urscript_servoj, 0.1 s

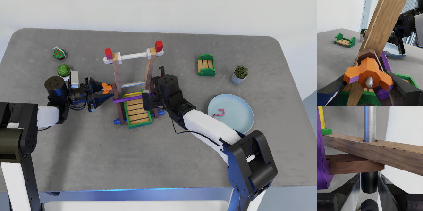R joints 32 109 73 8 14 -82, 497 -55 137, 83 23 -50, 49 12 87, 21. L joints -2 126 64 58 75 -7, 452 125 122, 24 -97 -2, -95 -24 22, 43. Camera 3 -1 842, 48 -7 -88, -1 -100 8
servoj([0.5583, 1.9084, 1.2705, 0.1448, 0.2417, -1.4263]) # right
rq_move(191) # right
servoj([-0.0293, 2.1943, 1.1143, 1.0208, 1.3064, -0.1220]) # left
rq_move(125) # left

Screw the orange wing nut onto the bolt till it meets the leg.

servoj([0.5582, 1.9084, 1.2708, 0.1442, 0.2433, -1.4258]) # right
rq_move(255) # right
servoj([-0.0222, 2.1827, 1.1188, 1.0606, 1.3052, -0.1249]) # left
rq_move(139) # left
